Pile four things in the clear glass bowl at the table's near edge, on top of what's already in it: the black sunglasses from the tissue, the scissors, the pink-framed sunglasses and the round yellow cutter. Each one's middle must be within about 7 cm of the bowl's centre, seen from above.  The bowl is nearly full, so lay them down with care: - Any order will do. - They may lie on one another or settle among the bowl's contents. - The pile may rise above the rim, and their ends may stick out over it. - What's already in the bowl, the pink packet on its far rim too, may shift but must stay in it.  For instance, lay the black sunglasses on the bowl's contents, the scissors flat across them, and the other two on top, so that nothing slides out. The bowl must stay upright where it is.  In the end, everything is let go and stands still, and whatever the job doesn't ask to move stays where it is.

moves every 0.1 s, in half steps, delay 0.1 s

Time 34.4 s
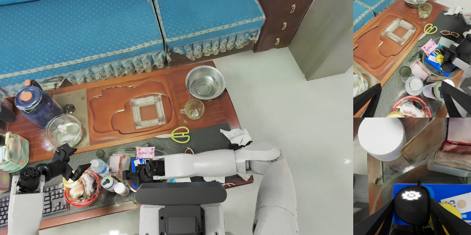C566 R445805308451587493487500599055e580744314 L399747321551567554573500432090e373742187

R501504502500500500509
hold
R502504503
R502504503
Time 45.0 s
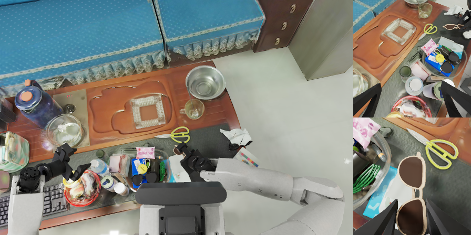C566 R502797333462583541573500568042e625743279 L399747321551567554573500432089e373742187

R454488496503478501500
R439488494502470499500e471480563
R431486496502466499500e464472578
R421484499504460500500e456468588
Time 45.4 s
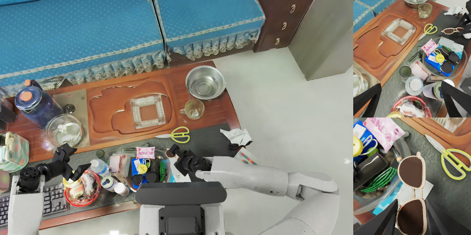C566 R492796330455583533561502579042e621742286 L399747321551567554573500432089e373742187

R413482506505458501500e446468591
R413484506505460501500
R417488504504462500500
R449494504504478500500
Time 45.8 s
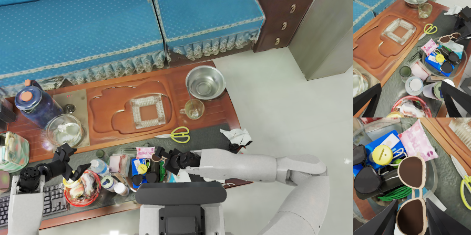C566 R479795328448583521539501592042e613737300 L399747321551567554573500432089e373742187

R452500500504478500500
R445506492502472499500e451478551
R457506502502480499500e458480543
R454498508505482501500
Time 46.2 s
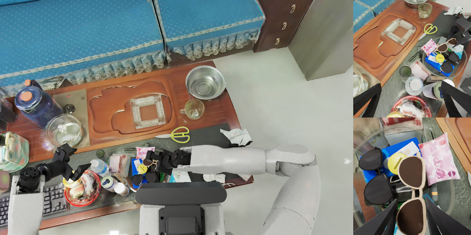C566 R467796325446584509519502598042e604734310 L399747321551567554573500432089e373742187

R457506502504482502500
R466520501502484499500
R474512503502490499500
R479512500500492500500e479514500
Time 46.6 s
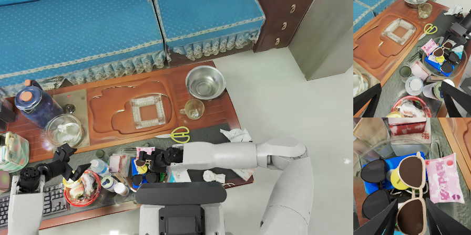C566 R460797326444583505508500600042e597732315 L399747321551567554573500432089e373742187

R482512501500492500500e484518496
R486516499500494500500
R490520494
R489516497502496499500
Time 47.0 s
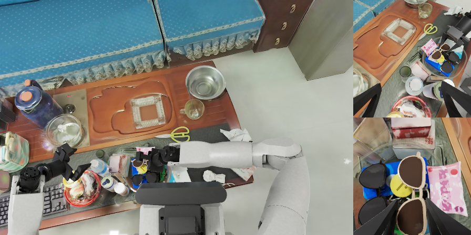C566 R457799326444583502504500600042e594733316 L399747321551567554573500432089e373742187

R493510500
R496510500e496518489
R497512502501498502500e498522485
R497514499498500501514
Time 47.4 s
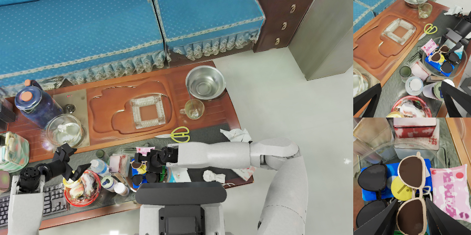C566 R455800326444583502501499600042e592734316 L399747321551567554573500432089e373742187

R504514495497500499513
R502506499500500500509
hold
hold
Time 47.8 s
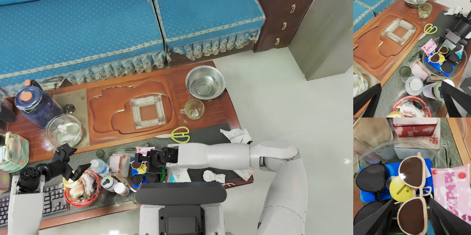C566 R455801325444583501501500600054e592736315 L399747321551567554573500432089e373742187

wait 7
R502490503
R503482505
R512470521501498497500
R520460535500496496500
R532462560501498495495
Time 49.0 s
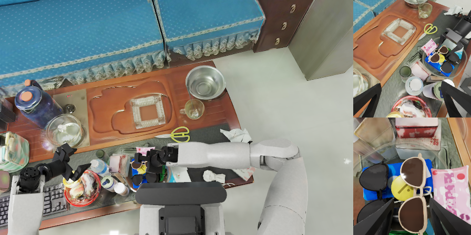C566 R456799326444583499499500600054e593734316 L399747321551567554573500432089e373742187

R539470572501500495495e523464512
R538482566501500495493e520474507
R540494565503500494493
R541506559501498495495
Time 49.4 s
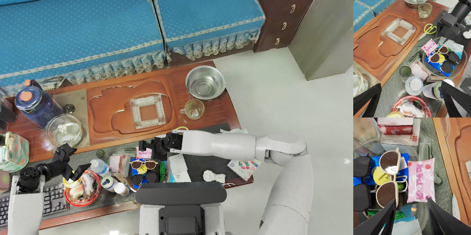C566 R462794338447585499498500600045e596727319 L399747321551567554573500432089e373742187

R543504570501498495500
R528498553
R524506551502500496500e504502495
R528518549501498497500e502512492
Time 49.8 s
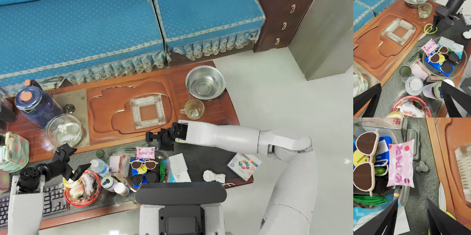C566 R470795349450587499496500600042e598722320 L399747321551567554573500432089e373742187

R538536554499500494500
R538540554500500493500
R533538557501498495500
R528532558501498495500e490520494
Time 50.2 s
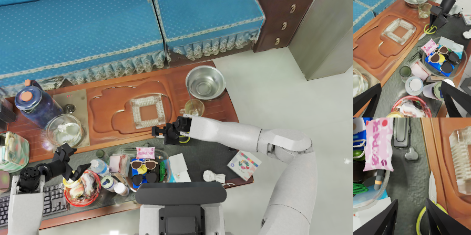C566 R477802359454589498495500600042e598723320 L399747321551567554573500432089e373742187

R516520539e491530489
R509524520
R513534506496498498500
R514528517
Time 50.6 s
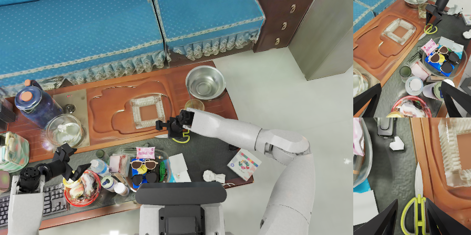C566 R481806367455589498494499600042e597726319 L399747321551567554573500432089e373742187

R510516522e491520492
R505508518502500499500e492524491
R503510510
R503518498496498498500
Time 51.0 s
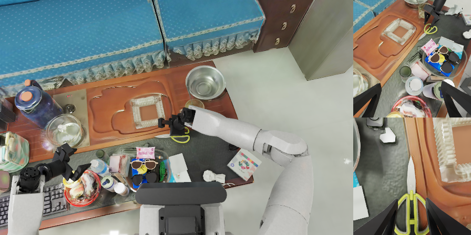C566 R483808372456590499494498600042e596728318 L399747321551567554573500432089e373742187

R505514504
R504508511e493516495
R502506512e493518492
R500508504
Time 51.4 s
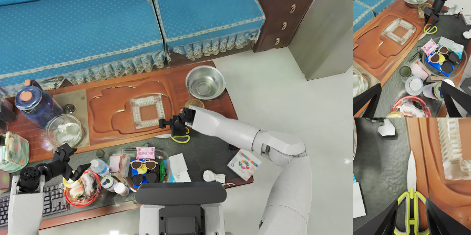C566 R485811372458591497493499600042e595729318 L399747321551567554573500432089e373742187

R500508496
R497502495
hold
hold
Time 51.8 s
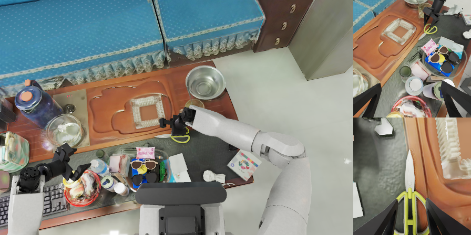C566 R485812373457590498493499600042e594731317 L399747321551567554573500432089e373742187

hold
R492506498
R484514496
R471528494
R462540490
R468544488
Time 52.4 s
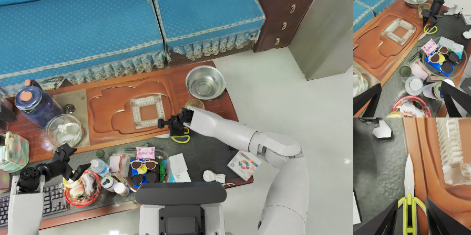C566 R481815373457590498493499600042e591733317 L399747321551567554573500432089e373742187

R480540489e472532488
R493530495e483528487
R497524495
R503516498499500498494
